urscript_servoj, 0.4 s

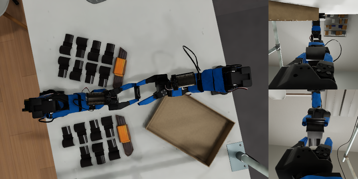R joints 5 1 52 -61 93, 5 -9 157, 4 99 13, -100 4 -1, 49. L joints -6 11 51 -61 93, -4 6 117, -4 -100 -2, 100 -4 0, 41. Camera 1 4 710, 2 0 -100, -14 -99 -1
servoj([0.0941, 0.0198, 0.9102, -1.0583, 1.6296]) # right
rq_move(145) # right
servoj([-0.0979, 0.1859, 0.8940, -1.0658, 1.6225]) # left
rq_move(163) # left

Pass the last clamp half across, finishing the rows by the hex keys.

servoj([0.0949, -0.4533, 1.1462, -0.5798, 1.6085]) # right
rq_move(146) # right
servoj([-0.0177, -0.0156, 1.0620, -0.9772, 1.6207]) # left
rq_move(215) # left
